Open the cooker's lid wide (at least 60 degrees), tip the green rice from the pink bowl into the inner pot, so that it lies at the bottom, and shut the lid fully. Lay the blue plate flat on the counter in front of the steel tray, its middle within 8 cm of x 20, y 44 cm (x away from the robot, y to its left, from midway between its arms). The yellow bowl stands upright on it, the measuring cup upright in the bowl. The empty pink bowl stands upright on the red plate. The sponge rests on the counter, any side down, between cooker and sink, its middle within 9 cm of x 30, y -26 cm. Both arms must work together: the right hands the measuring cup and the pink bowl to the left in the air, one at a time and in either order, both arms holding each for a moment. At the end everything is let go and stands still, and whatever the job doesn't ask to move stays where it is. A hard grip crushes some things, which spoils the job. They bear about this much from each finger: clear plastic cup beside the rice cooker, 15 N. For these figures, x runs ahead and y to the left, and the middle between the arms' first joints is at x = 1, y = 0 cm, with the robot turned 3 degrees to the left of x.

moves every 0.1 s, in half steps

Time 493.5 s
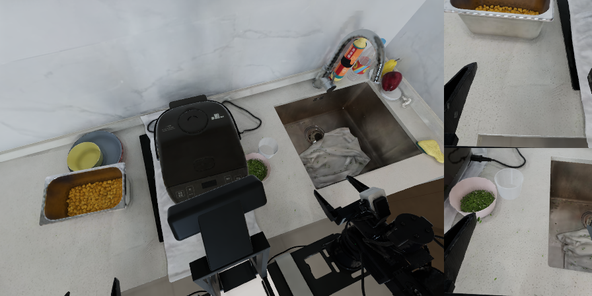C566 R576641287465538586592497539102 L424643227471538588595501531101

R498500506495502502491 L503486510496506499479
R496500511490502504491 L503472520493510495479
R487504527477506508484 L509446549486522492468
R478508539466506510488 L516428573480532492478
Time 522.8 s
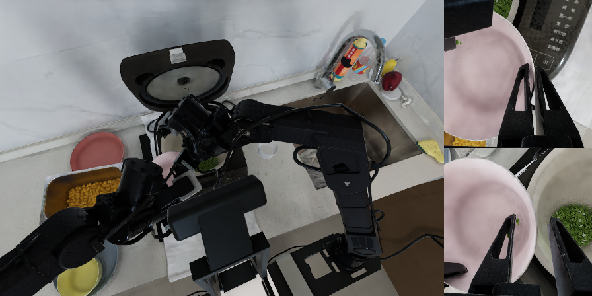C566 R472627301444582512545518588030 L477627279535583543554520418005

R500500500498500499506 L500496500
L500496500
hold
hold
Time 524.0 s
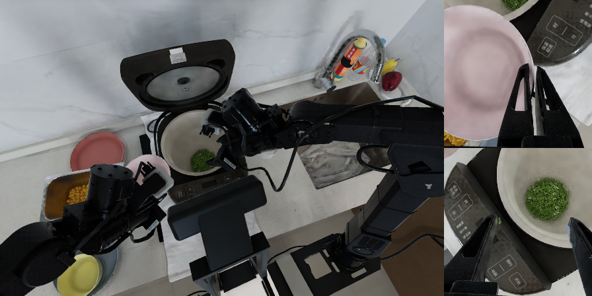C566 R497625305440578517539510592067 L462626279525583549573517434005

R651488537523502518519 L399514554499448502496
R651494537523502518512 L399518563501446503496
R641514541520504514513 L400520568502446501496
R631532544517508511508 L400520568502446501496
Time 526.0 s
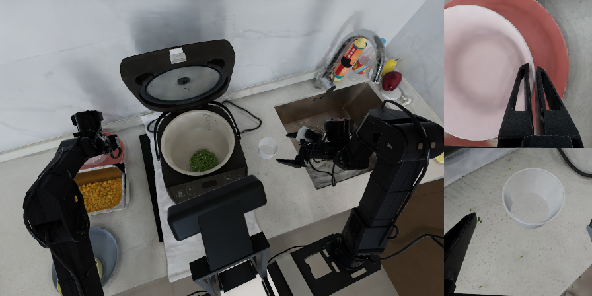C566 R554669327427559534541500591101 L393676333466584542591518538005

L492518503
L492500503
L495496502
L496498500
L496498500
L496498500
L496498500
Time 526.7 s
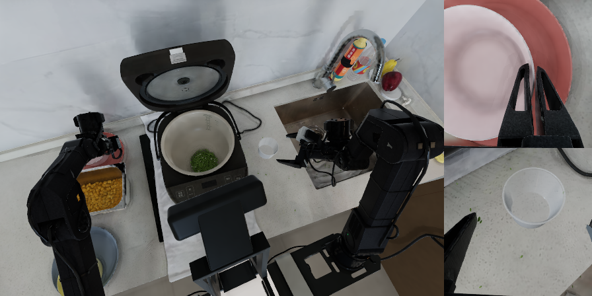C566 R554670327427559534542500591101 L393677333465584542590518539005

hold
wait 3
R495506502 L502504501
R490514504 L502510501501498498496
R480532507 L504520500
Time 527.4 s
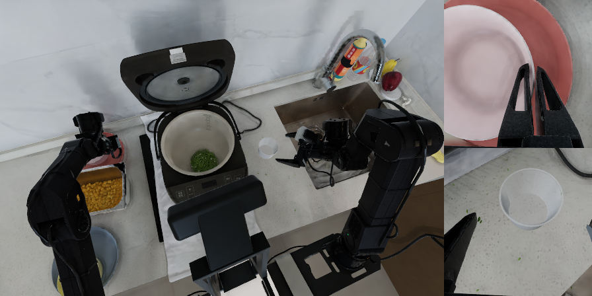C566 R553671328427559535542499591101 L392677334465583543590518540005

R473546509 L507530499
R467556508 L507532499
R465562507 L507532499
R465560507496496500491 L507524499
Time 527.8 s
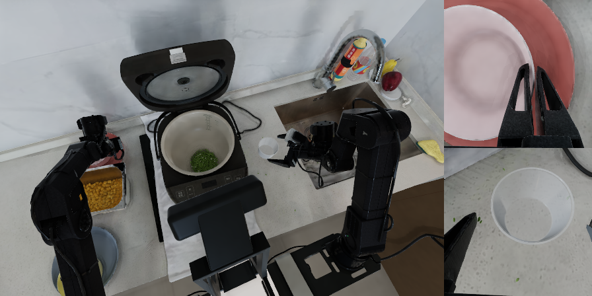C566 R548679331427559535542499591099 L392681334465583543590517540005

R468554509496496500491 L505516498
R473544509497498501490 L504510500501502498514
R477536508499500502494 L504506500501502498510
R483528504 L505506498499502497521
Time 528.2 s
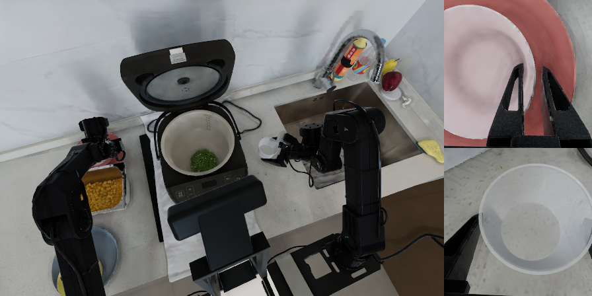C566 R543687332427559534542500591088 L393683334465583543590517540017

R488520502 L503504499498500499513
R493510501 L503504499498500499508
R496504500
L503502499
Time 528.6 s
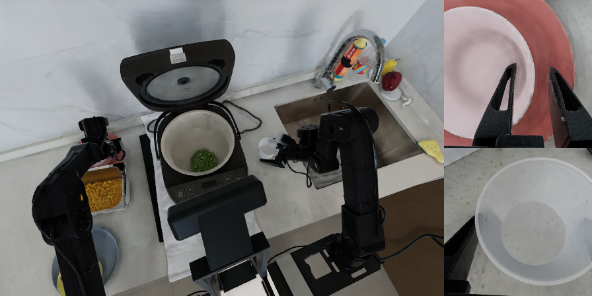C566 R542689332427559534542500591088 L393683334465583543590517540027

hold
hold
hold
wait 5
R497498503500498500495 L504492495
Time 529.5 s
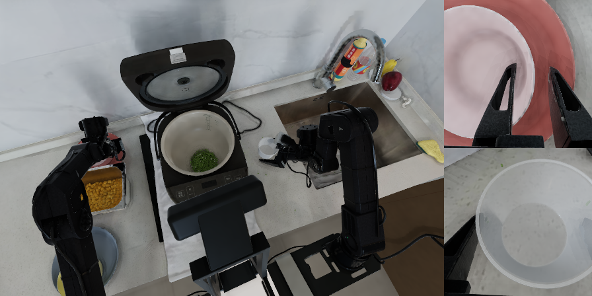C566 R542689333426559534542500591087 L393683334465583543590517540027

R496496505500500500495 L508482490
R497496503500500500494 L516462481
R499496502500500500494 L523436475503502499500
R499498502500500500494 L526420472507512499510
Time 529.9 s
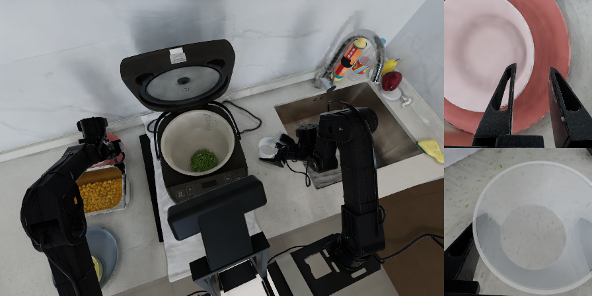C566 R542689333426559533542501591079 L396677329467584543591517539029

R499496502500500500494 L523414470510518497510
R500496500500500500494 L519412469512526496512
R500496500500500500494 L517408468513532494507
R500498500502500501494 L511408466515532495511
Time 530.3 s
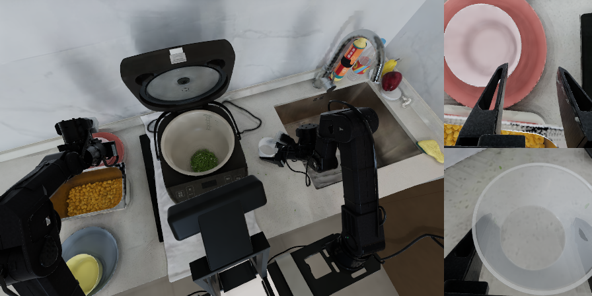C566 R541689333426559533542501591072 L401661324480581554597510520044

R500500500500500500494 L510406465515532495508
R501492498500500500495 L520410461516536493514
R501486498500500500495 L527414455516538493510
R501456498502498501507 L543420442514542493515
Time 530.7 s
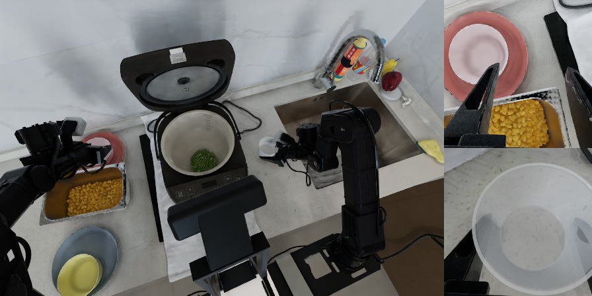C566 R541687333426559533542501591071 L406644317501576566600505493061

R502434494500496500500 L555422433512546492511
R504400495504492500500 L561424428512548492515
R506378496508490501500 L564424426512548492510
R503362497510490502500 L564426426512548492515
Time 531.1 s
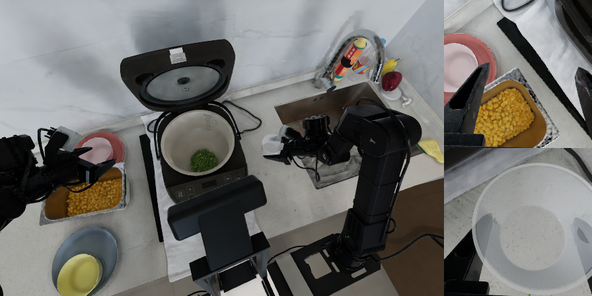C566 R542672329425561526536505593071 L420630303530569566591500458080

R501360496510490502500 L563426428513550490511
R484364487512486503500 L566432436510548491510
R468370478512484503500 L572434445510546491505
R445380465507480503500 L588448464509544493506
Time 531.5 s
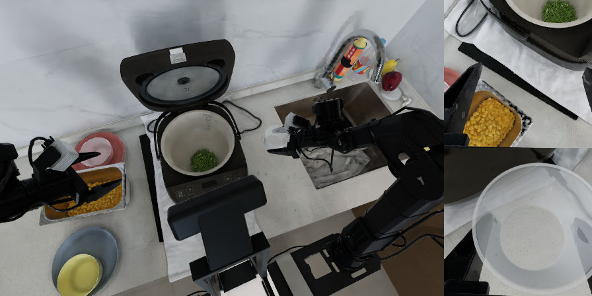C566 R538651325423560519527504596071 L433618291555562556572499431092

R431386457507476503500 L599460479507542494500
R420396453507474503500 L611470491505544493506
R417404450507474505500 L614474496505544493500
R406428445505472504500 L612482500502542494500
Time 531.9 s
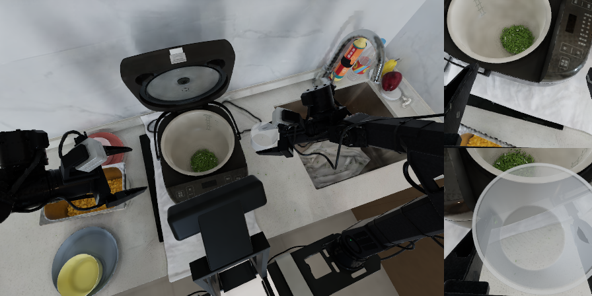C566 R524633316420560509512501599071 L454612289571558539549499413098

R397448444503470503500 L608482498504540495500
R389472438501468503500 L581484498503530497500
R384488439499468502500 L556490499501522496500
R381500437496468500500 L526494500503510499500
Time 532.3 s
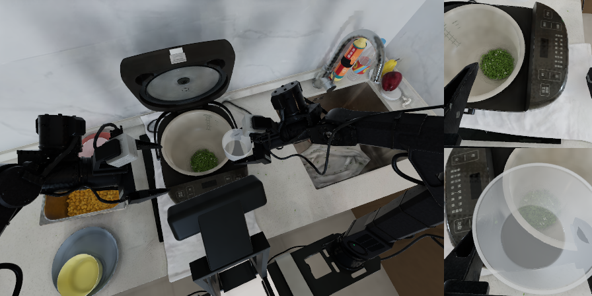C566 R504626305419558495492498600071 L468610289579556526532499405098

R381502437496468499500 L511498500
R384506441496470499500
R387508442496470499500
R414512457499478497500
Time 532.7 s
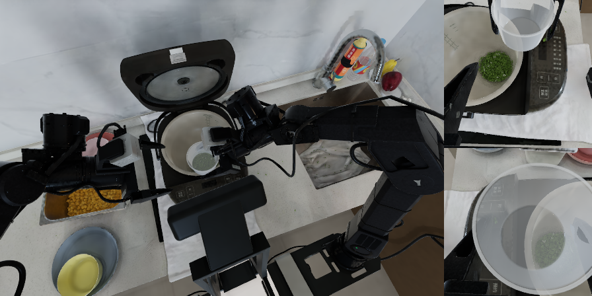C566 R485624296421558481476500597071 L469610289579556526531499405098

R437514468499484497500
R468512483499492497500
R485510494
R496508499
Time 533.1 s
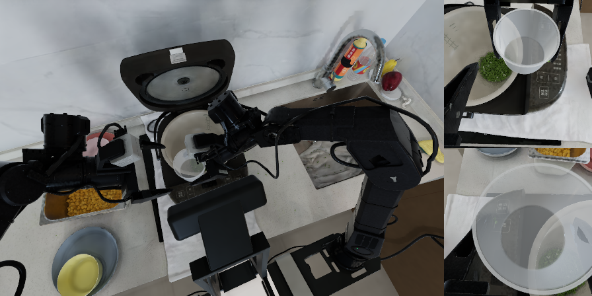C566 R478626292423558475470500595071 L469610289579556525531499405098

R498504499
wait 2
L506504502
L511508504
L525516508503502497500
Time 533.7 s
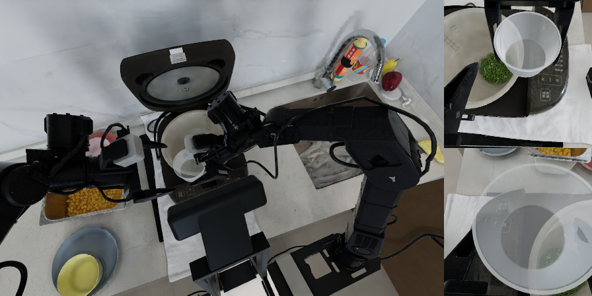C566 R478626292423559475470501595071 L470610289579556526531500405098

L535520510506500496500
L541526510505500498495
L544526509505502498495
L539524509503502497494
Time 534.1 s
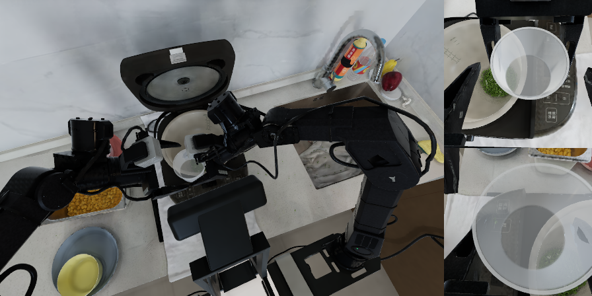C566 R478626292423559475470501595071 L478614292580552529531505405094

L533524509501502498495
L521518506
L516516504
L507510503498500499494
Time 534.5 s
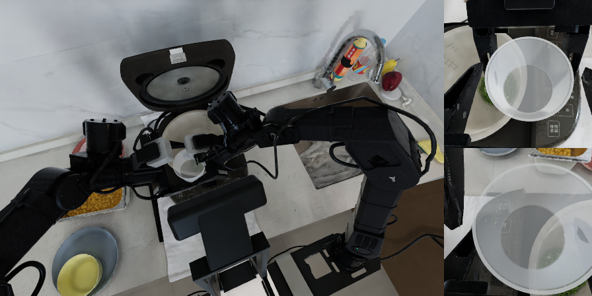C566 R477626292423559475470501595071 L482616293581552529531505405089

L504506501498500499495
L502506501498500499494
L502504501498500499494
L500504500498500499494
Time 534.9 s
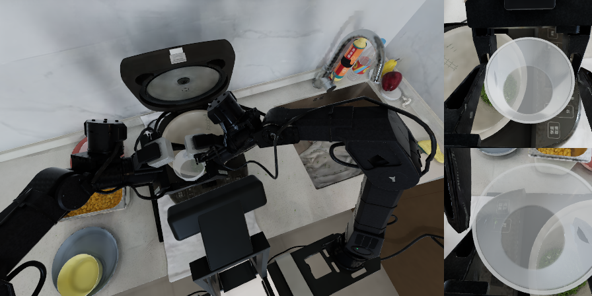C566 R478626292423559475470501595071 L482617293581552529531505405081

L500504500497500501494
L500504500499500502494
L500502500500500500494
L500502500500500500495
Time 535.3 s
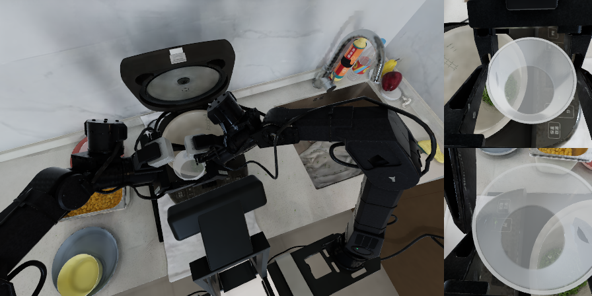C566 R478626292423559475469501595071 L482617293580552529531505405077

L500502500500500500495
L500502500500500500507
hold
hold
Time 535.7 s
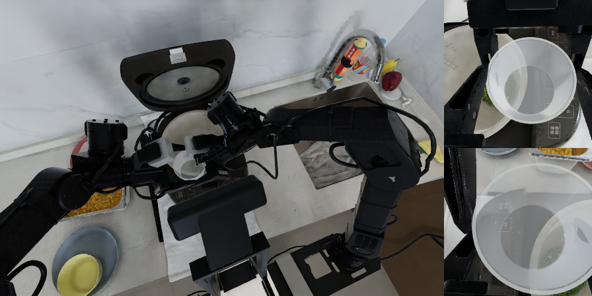C566 R478626292423559475469501595071 L482617293580552529531505405077

hold
R499498502500500500524
R499498502500500500524
R500500500500500500516
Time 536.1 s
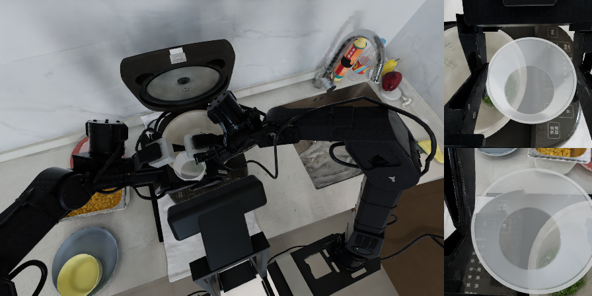C566 R477626292423558475470500595094 L482618293580552529531505405077

hold
hold
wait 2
R512494503
R519486506
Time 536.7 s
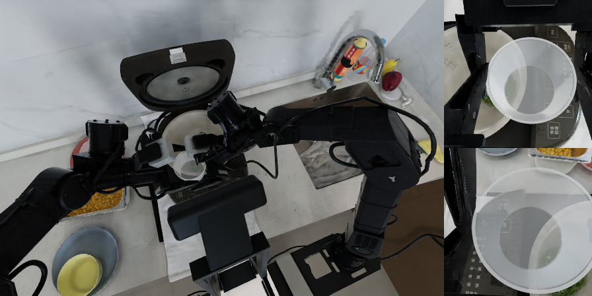C566 R478626292423559475469501595095 L482618293580552529531505405077

R550474516500506500500 L489496496500498500500
R576462526502514501500 L480492492500496500500
R610456537501530503500 L454488481500488500500
R630454541503540503500 L433484473503484499500
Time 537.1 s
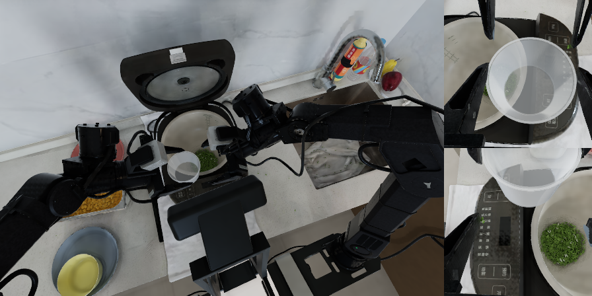C566 R490624295423560480477503597095 L478617292580552531534504406077

R646458543505548504500 L412492461503476499500
R650456545507552505500 L403504451500470500500
R650468549507562505500 L397516440498466499500
R649478553507570505500 L394520436500466500500
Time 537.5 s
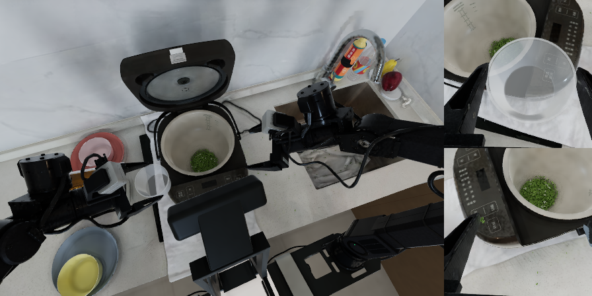C566 R516620304421561507511503599095 L461617284573551545550505413077

R646494554507578503500 L396528432499466502500
R645502558508582501500 L398532431499464502500
R644506555506582500500 L404538427497466501500
R643510557506584500500 L407544424497468501500
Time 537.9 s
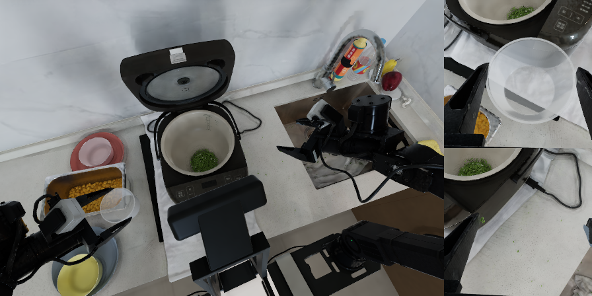C566 R547622317439560552566502575095 L439623269561550562569507427077

R641512556505586498500 L411550421496466500500
R642514554503584497500 L411550421494464498500
R642516550503580497500 L411548421495464496500
R647520546503578497500 L407550424492462493500
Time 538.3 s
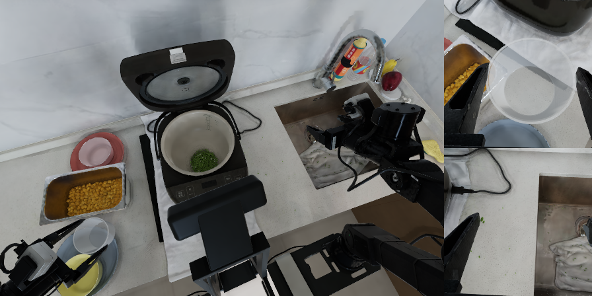C566 R573624327477559578596501528095 L423632254547551572580511440077

R656528536501570498500 L405550425492460488500
R663534528499566497500 L405546425494460487500
R672538523498566499500 L415552432494462487500
R673540520498564499500 L428558437496466490500
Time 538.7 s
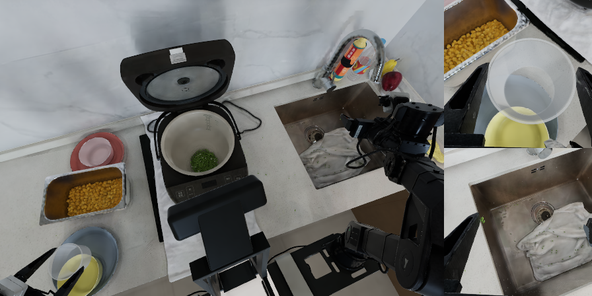C566 R603629333512556582599500485095 L406641240532551580591507459077

R673544515497562501500 L446566446499472493500
R672548512497560503500 L456574454500476496500
R669552503495554502500 L465576463500478496500
R667552496496548500500 L468572466501480498500
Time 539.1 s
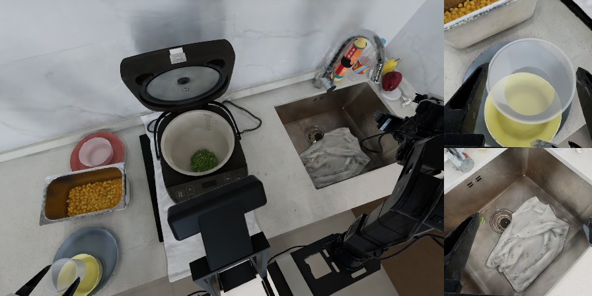C566 R630634335538556573589500454095 L398654233521551583596506472077

R666556482497542501496 L478554474501486498500
R665560475499538504500 L486538481501490496500
R660560471499536504500 L495518491501494498500
R653558473497534503500 L499506497
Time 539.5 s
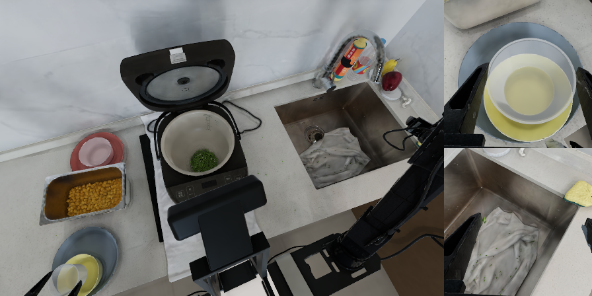C566 R663643332557555561573500431092 L395662229516551585597505478077

R617548478497528503500
R583538481499520504500
R542522491499510502500
R519508497
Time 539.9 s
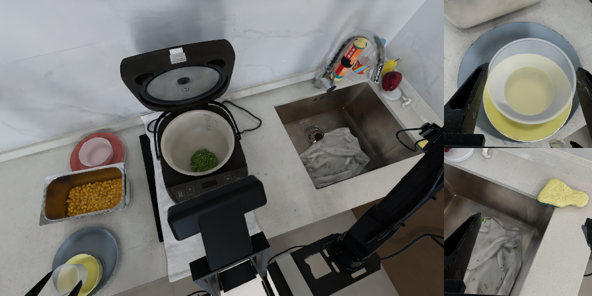C566 R677649329563557553564500424092 L395662229516551585598505479077

R506500500
R504496501
R501496503
R502496501
R502496501
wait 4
R508506501500494500500 L499508497
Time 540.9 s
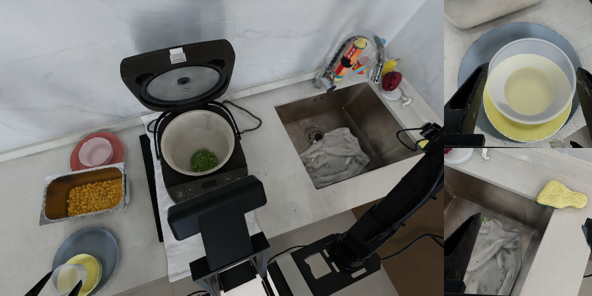C566 R677648329563556554565500424092 L395662229516551585598505479077

R514512501500488500500 L497514497
R532528496497478501500 L497528497
R545542494495470502500 L499542497499500497500
R558554489494470504500 L502550501
